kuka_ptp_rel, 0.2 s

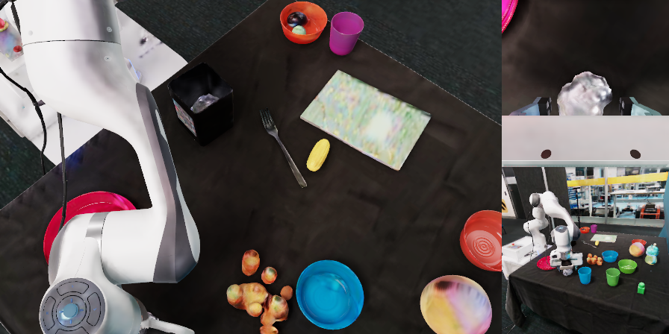R joints -8 32 -27 -99 19 126 62, 561 -347 38, -2 2 -100, 87 50 -1, 79. Camera 749 -270 775, -31 34 -89, 74 67 0

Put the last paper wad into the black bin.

PTP_REL {A1 0.01, A2 0.07, A3 0.00, A4 -0.01, A5 -0.05, A6 0.17, A7 -0.03}
GRIP(74.3)
